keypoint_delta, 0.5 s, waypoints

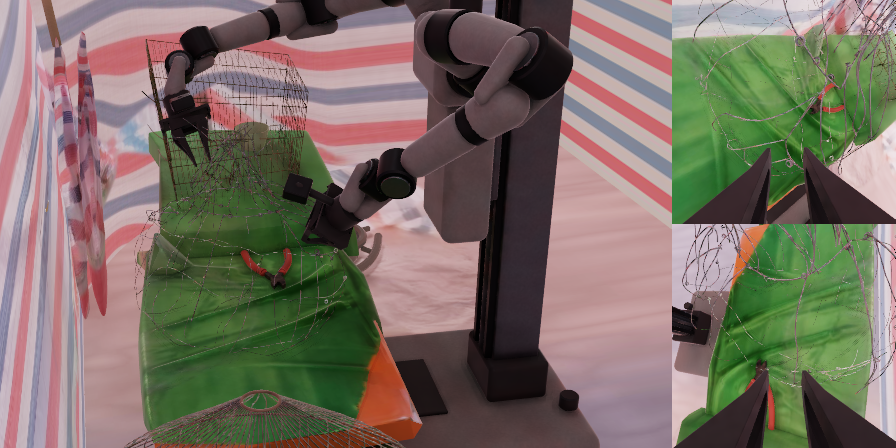R -263 760 1866, 39 75 -53, -92 25 -31, 26. L -46 799 1617, -57 63 53, 25 -48 84, 25. Base. Camera 1066, 0 44 90, 100 0 0

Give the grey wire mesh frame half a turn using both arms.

R558493524463504471448500490 L440515436547490533503476540
